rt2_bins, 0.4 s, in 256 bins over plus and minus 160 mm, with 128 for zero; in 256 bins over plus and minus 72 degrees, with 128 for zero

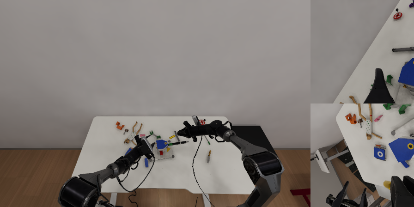R 379 -57 274, 20 78 -59, -39 -49 -78, 6. L 334 117 270, 75 -56 -36, -65 -53 -54, 44. Camera -49 76 1019, 67 2 -75, 1 -100 -2

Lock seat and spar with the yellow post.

0 125 131 133 130 131 126 255 122 94 132 125 123 116 159
